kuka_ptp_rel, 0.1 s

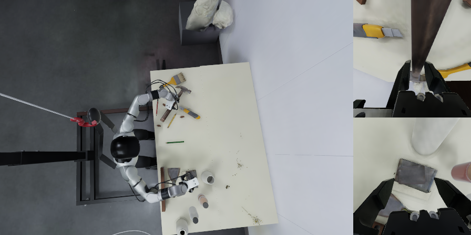R joints -70 -64 38 24 57 70 19, 368 -246 68, 46 15 -87, 31 -95 0, 81. L joints -88 77 -89 42 18 -39 -45, 339 339 58, 32 15 -93, -77 62 -16, 26. Camera 283 -45 1360, 3 18 -98, 99 -11 1

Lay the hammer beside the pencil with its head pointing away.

R: GRIP(81.6)
L: PTP_REL {A1 -0.73, A2 -1.50, A3 0.12, A4 -0.58, A5 0.08, A6 -0.10, A7 -0.36}
L: GRIP(0.0)
